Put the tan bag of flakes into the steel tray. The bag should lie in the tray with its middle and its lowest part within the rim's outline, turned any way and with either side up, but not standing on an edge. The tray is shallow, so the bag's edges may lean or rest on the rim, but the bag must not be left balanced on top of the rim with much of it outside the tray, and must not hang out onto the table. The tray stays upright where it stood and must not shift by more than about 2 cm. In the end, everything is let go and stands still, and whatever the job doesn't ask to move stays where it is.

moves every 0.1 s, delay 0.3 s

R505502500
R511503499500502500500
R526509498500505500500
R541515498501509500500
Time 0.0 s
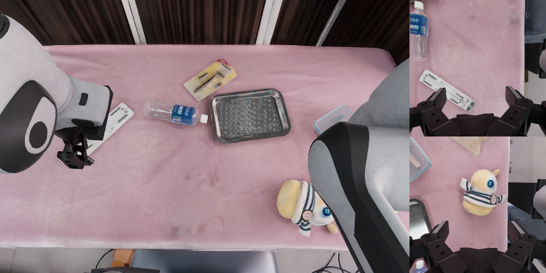C567 R564648293502600495493495400085e553559179 L437642309501600502492502400085e429560189

R560526496501515499500
R572536494501520499500
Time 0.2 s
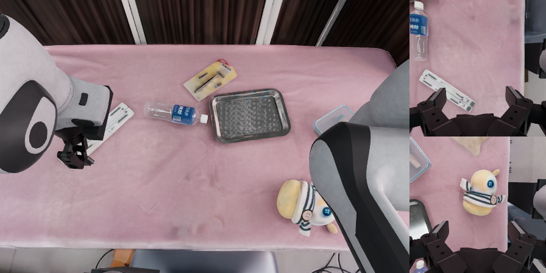C567 R565648293501600495492495400085e553559179 L437642309501600502492502400085e429560189

R579547493500526499500
R581554494500530500500
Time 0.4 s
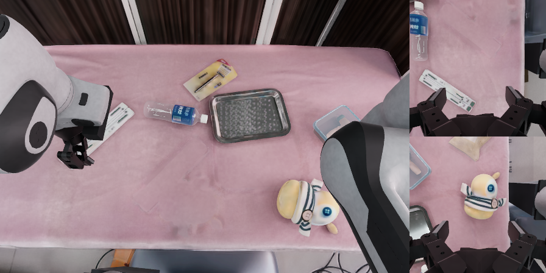C567 R571649292501600496487496401085e553559179 L437642309501600502492502400085e429560189

R578562495499532500500
R574568495499533499500
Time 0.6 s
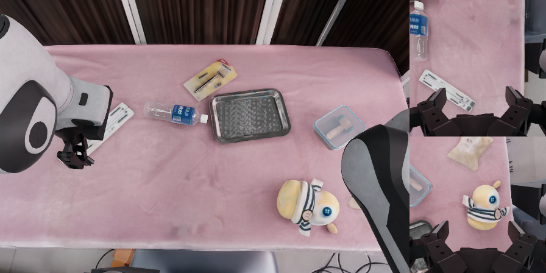C567 R582653292500600498477498403085e551558181 L437642309501600502492502400085e429560189

R564574496498531499500
R555577497497528499500
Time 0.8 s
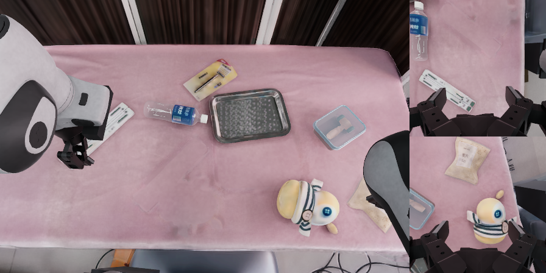C567 R594659290499600500462500408085e551556186 L437642309501600502492502400085e429560189

R541575498497521500500
R531572499497516500500
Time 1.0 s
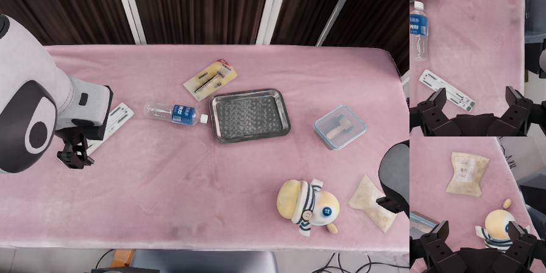C567 R605668290499600502447501415085e554553194 L437642309501600502492502400085e429560189

R520562501497510500500
R513553501498506500500
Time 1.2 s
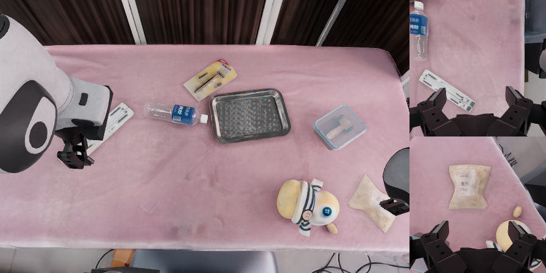C567 R613678289500600502436501423085e558552204 L437642309501600502492502400085e429560189

R509539503498504500500
R507528503
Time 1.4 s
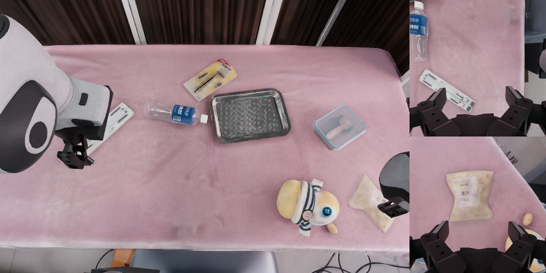C567 R616688288500600502431501428085e563551214 L437642309501600502492502400085e429560189

R505517504
R504511504
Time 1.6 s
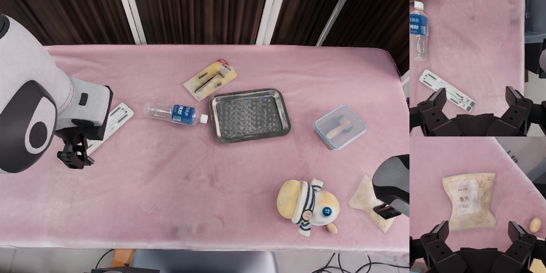C567 R618695288500600501428501430085e566552221 L437642309501600502492502400085e429560189

R503507504
R502506504
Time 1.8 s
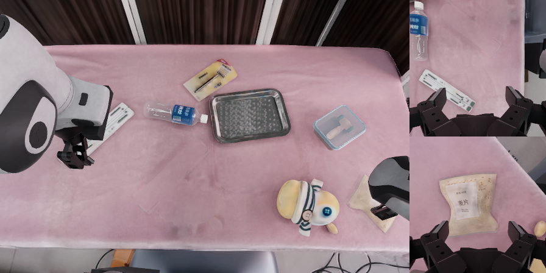C567 R618698287500600500427500431085e568553225 L437642309501600502492502400085e429560189

R501506503
R501506503
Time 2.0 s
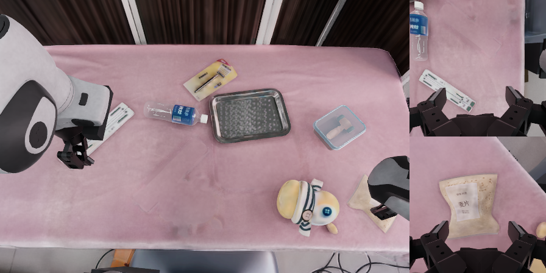C567 R619699288500600500427500432085e568553226 L437642309501600502492502400085e429560189

R501506503
R501505502
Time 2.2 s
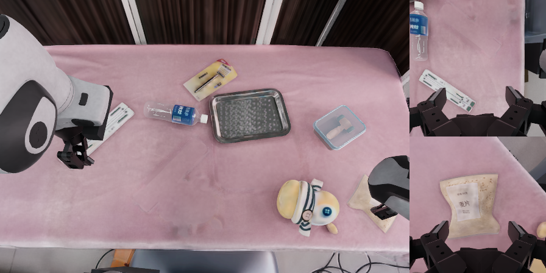C567 R619699288500600500427500432085e569553226 L437642309501600502492502400085e429560189

R501503501
hold
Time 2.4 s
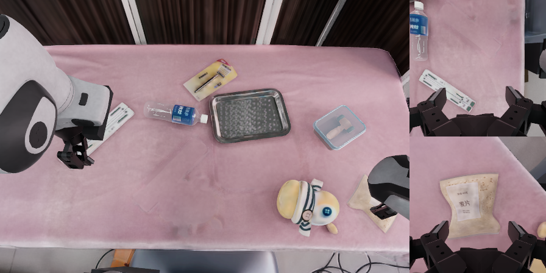C567 R619699288500600500427500432085e569553227 L437642309501600502492502400085e429560189

hold
hold
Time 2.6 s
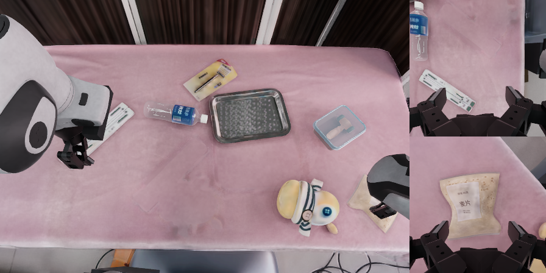C567 R619700288500600500427500431085e569553228 L437642309501600502492502400085e429560189

hold
hold
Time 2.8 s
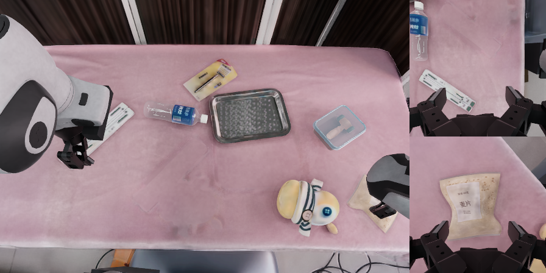C567 R619701289500600499428500431085e570553229 L437642309501600502492502400085e429560189

R501502501
R503505502
R505514504500499500500
R507524506500498500500
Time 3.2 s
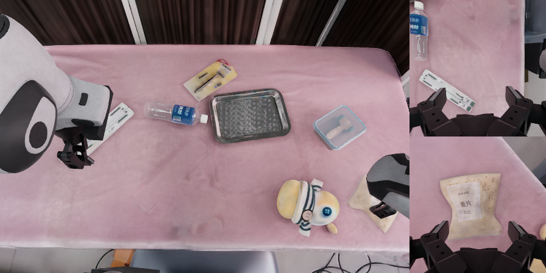C567 R619701289500600499428500431085e570553229 L437642309501600502492502400085e429560189

R506531505
R505535504499497500500
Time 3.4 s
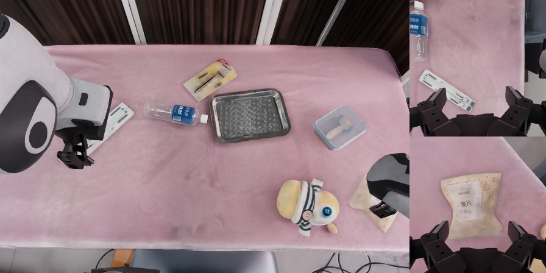C567 R620701289500600500428500431085e570554230 L437642309501600502492502400085e429560189

R503533504
R501529504
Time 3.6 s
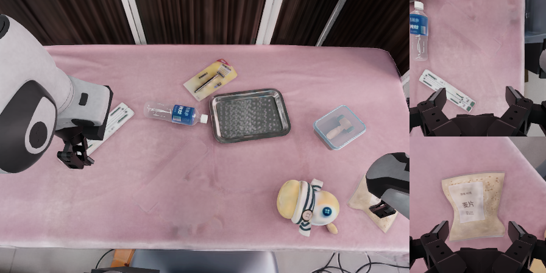C567 R621703289500600501428501431085e571555233 L437642309501600502492502400085e429560189

R501521503
R502515502
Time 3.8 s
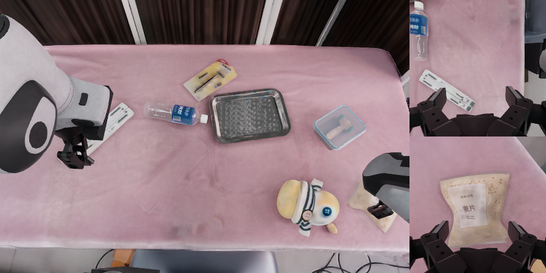C567 R621708290500600501429501430085e573556237 L437642309501600502492502400085e429560189

R502509502
R503504501
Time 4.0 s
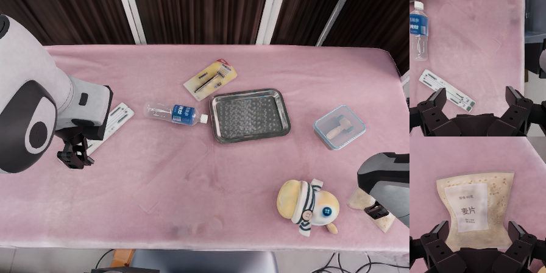C567 R621712290500600500430500429085e574558242 L437642309501600502492502400085e429560189

R502502501
R501501501
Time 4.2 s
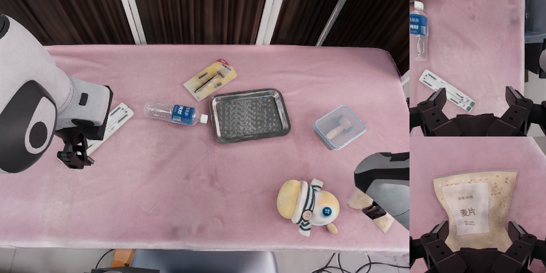C567 R621714290500600500430500429085e575559244 L437642309501600502492502400085e429560189

hold
hold
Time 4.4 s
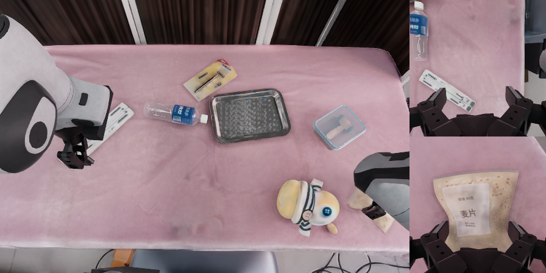C567 R621715290500600500430500429085e576560245 L437642309501600502492502400085e429560189

R501505501
R501509502
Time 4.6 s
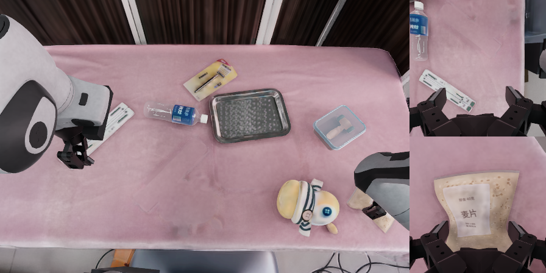C567 R621715290500600500430500429085e576560245 L437642309501600502492502400085e429560189

R501510501
R500510501
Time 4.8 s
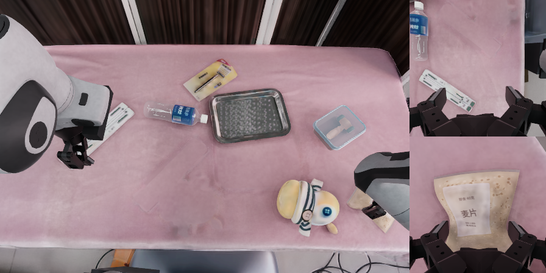C567 R621715290500600500430500429085e576560245 L437642309501600502492502400085e429560189

R500508500
R500505500
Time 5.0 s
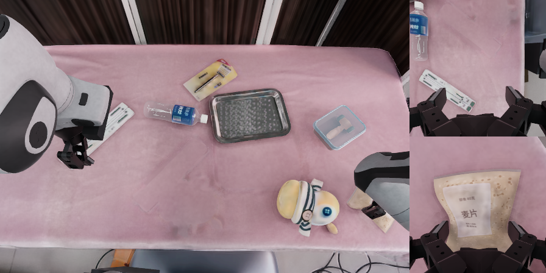C567 R621715291500600500430500429085e577560245 L437642309501600502492502400085e429560189

R500505500
R500505500
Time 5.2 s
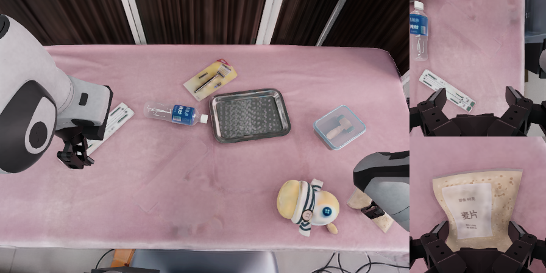C567 R621716291500600500430500429085e577561246 L437642309501600502492502400085e429560189

R500505500
R500504500
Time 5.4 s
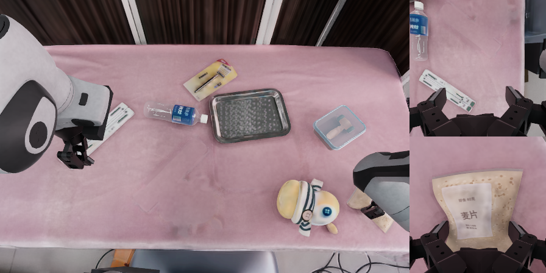C567 R621717291500600500430500429085e577561246 L437642309501600502492502400085e429560189

R500504500
R500504500
R500504500499501500486
R500504500499501500486
R500505500499501500489
R498506496498501500494e501502504
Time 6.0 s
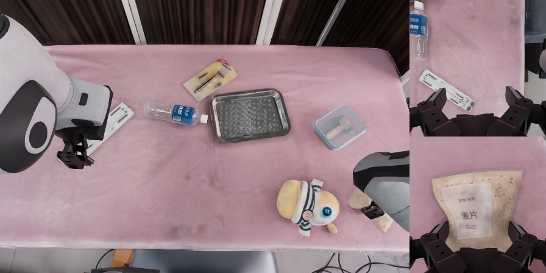C567 R621717291500600501430500429084e577561246 L437642309501600502492502400085e429560189

R498505496498501500494
R498504496498501500494
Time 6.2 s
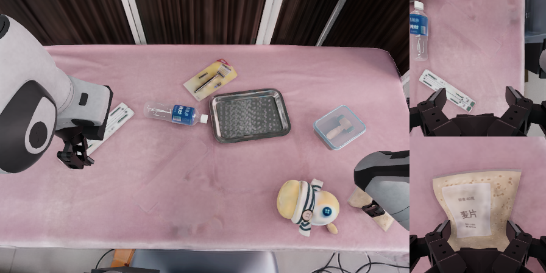C567 R622716291500600501430501429077e577560246 L437642309501600502492502400085e429560189

R498504496
R498504496
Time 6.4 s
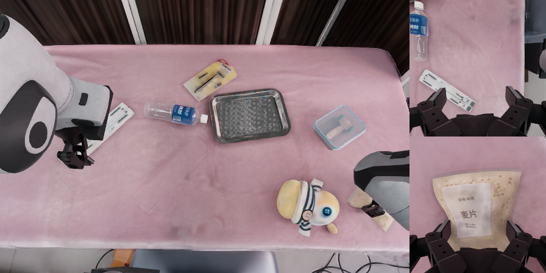C567 R622716291500600501430501429077e577561246 L437642309501600502492502400085e429560189

R498504496
R498504496
R498504496
R498504496
R498504496
R498504496
R498504496
R498504496
R498504496
R498504496
R497500496498501500482
R497495496
R494482499
R492470501
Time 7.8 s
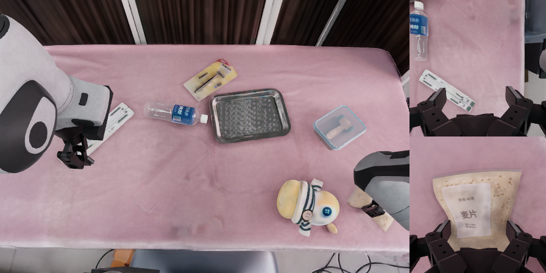C567 R622716291500600501430501429077e577561246 L437642309501600502492502400085e429560189

R480453509498499501490
R470438518499498501490
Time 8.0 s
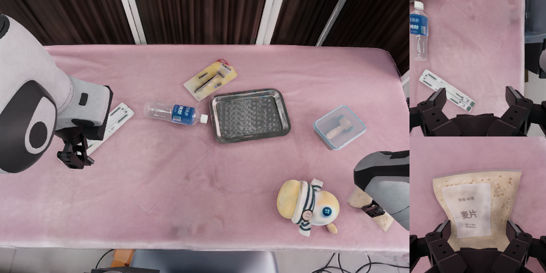C567 R622716291500600501430501429077e577560246 L437642309501600502492502400085e429560189

R453432530500493501490
R441431537500489501490
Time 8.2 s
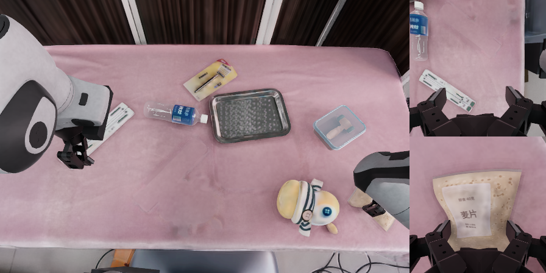C567 R622714292501600500430500428077e576560244 L437642309501600502492502400085e429560189

R430440542500485501490
R426450544499482500490
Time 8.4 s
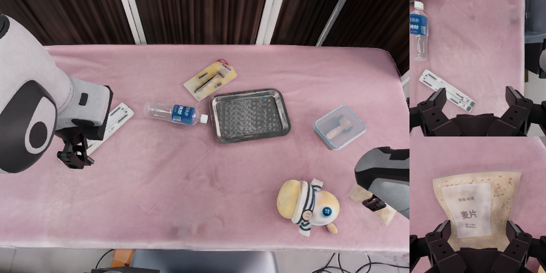C567 R618707296500600499432500426077e572557240 L437642309501600502492502400085e429560189

R426462545499480499490
R428470546498478499490
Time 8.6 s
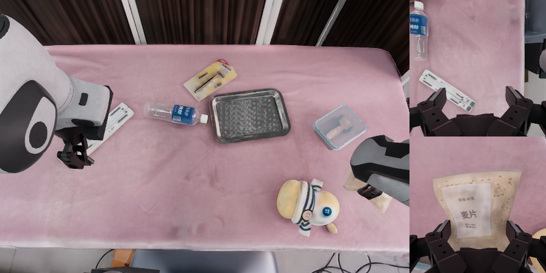C567 R610699303500600501438500422077e568554234 L437642309501600502492502400085e429560189

R430478547497477499490
R431482549497476499490
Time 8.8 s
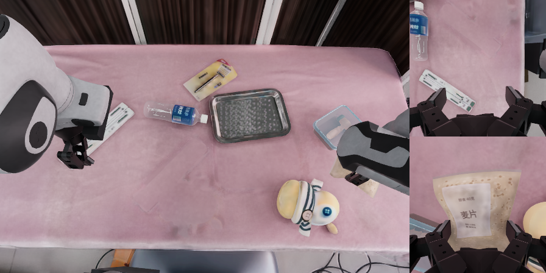C567 R599692312499600502446501416077e564553231 L437642309501600502492502400085e429560189

R433490551497476498490
R434496553497475498490
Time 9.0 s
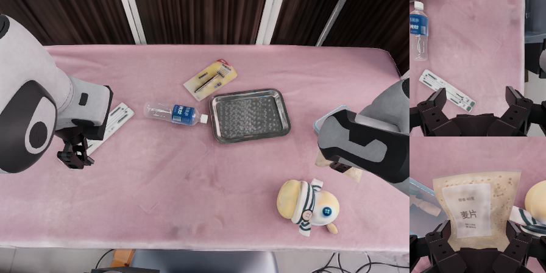C567 R587688320499600502457502410077e562553231 L437642309501600502492502400085e429560189

R435503555497476498490
R436507556496477498490
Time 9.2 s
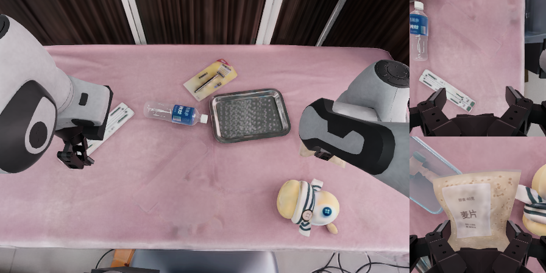C567 R575686328499600503469502405077e560554234 L437642309501600502492502400085e429560189

R441512555496480498490
R445515554497482497490
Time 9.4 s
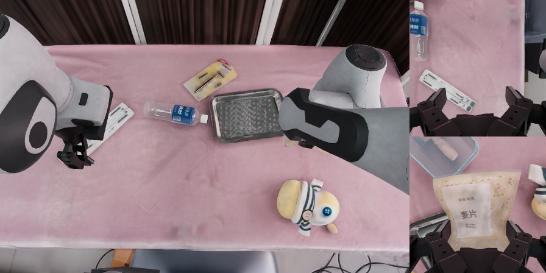C567 R564685337499600503481503402077e558555239 L437642309501600502492502400085e429560189

R455518548497487497490
R462519543497491496490
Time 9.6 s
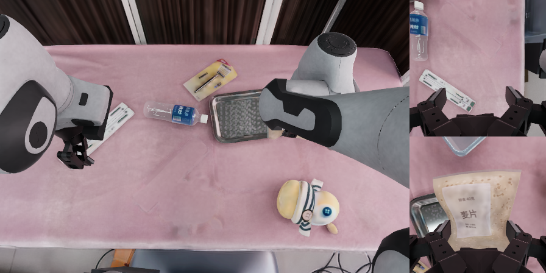C567 R553686345498600503493502400077e557558246 L437642309501600502492502400085e429560189

R473518534497495496490
R481516528498497496490
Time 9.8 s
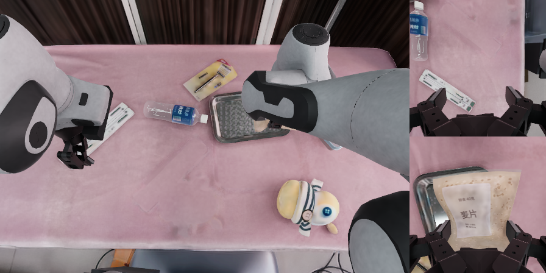C567 R543689352497600502501502400077e555561253 L437642309501600502492502400085e429560189

R490510520498500496490
R496505514499501495490
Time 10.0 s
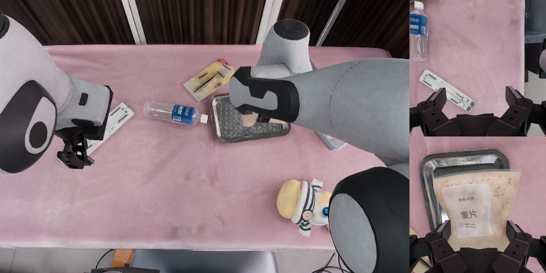C567 R536693358496600501507502400077e553566260 L437642309501600502492502400085e429560189

R501498509499501495490
R503493505499502495490
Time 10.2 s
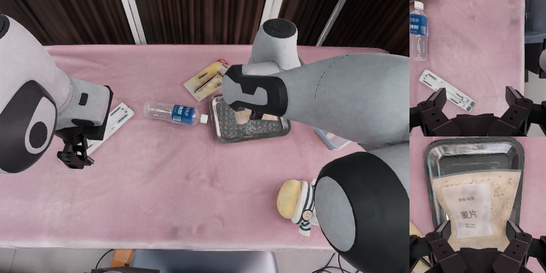C567 R532697362496600501509501400077e552569265 L437642309501600502492502400085e429560189

R504489503499502495490
R505488501499502495490
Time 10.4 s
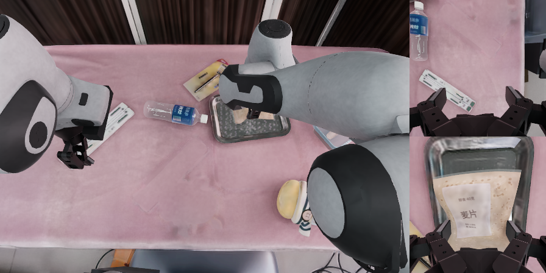C567 R531700364496600500509501400077e552572267 L437642309501600502492502400085e429560189

R505488500499502495490
R505489500499501495490
